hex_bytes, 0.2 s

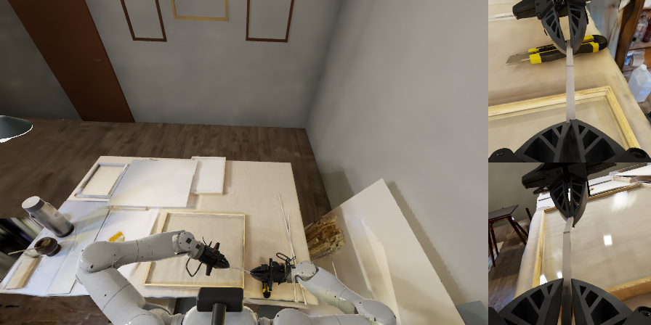R 80 1074 311, -97 23 8, 13 23 96, 6. L -45 1055 338, 78 61 -18, -22 0 -97, 6. Camera 1136, 2 71 71, 100 -3 0

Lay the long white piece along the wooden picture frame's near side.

7F67FF7E7800800800FFF80E80E8047F5803802FFF
